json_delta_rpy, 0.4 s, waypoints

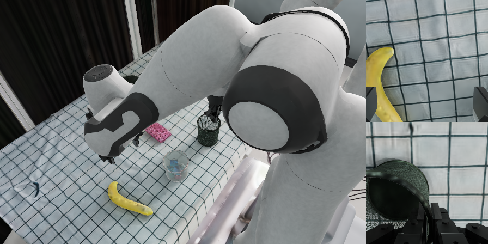R 376 -43 89, -1 0 -100, 5 -100 0, 5. L 478 312 153, -1 -1 -100, -9 -100 1, 85. Camera 18 548 880, 42 -48 -77, -75 -66 -1

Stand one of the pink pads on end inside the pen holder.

{"right": {"position": {"x": -1.7, "y": -0.1, "z": -1.2}, "rotation": {"roll": -0.2, "pitch": -0.1, "yaw": -0.1}, "grip": 0.69}, "left": {"position": {"x": 0.6, "y": 0.1, "z": 0.2}, "rotation": {"roll": 0.1, "pitch": -0.2, "yaw": 0.1}}}
